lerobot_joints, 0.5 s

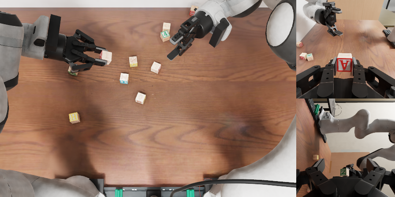R joints -10 41 10 -101 48 67 78, 428 -53 222, -70 72 1, 1 0 100, 85. L joints -13 2 30 -145 -62 102 103, 404 161 225, 0 -90 -44, -100 0 0, 28. Camera 31 33 883, 34 -2 -94, -1 -100 1
{"right_j1.pos": -10.4, "right_j2.pos": 41.3, "right_j3.pos": 10.4, "right_j4.pos": -100.9, "right_j5.pos": 47.8, "right_j6.pos": 66.9, "right_j7.pos": 77.6, "right_grip.pos": 100, "left_j1.pos": -12.8, "left_j2.pos": 1.8, "left_j3.pos": 29.7, "left_j4.pos": -144.7, "left_j5.pos": -62.4, "left_j6.pos": 101.8, "left_j7.pos": 102.5, "left_grip.pos": 33}

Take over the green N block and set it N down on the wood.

{"right_j1.pos": -11.0, "right_j2.pos": 41.5, "right_j3.pos": 10.0, "right_j4.pos": -100.3, "right_j5.pos": 46.7, "right_j6.pos": 65.9, "right_j7.pos": 77.1, "right_grip.pos": 100, "left_j1.pos": -10.8, "left_j2.pos": -8.2, "left_j3.pos": 29.6, "left_j4.pos": -147.1, "left_j5.pos": -42.7, "left_j6.pos": 116.1, "left_j7.pos": 91.0, "left_grip.pos": 0}
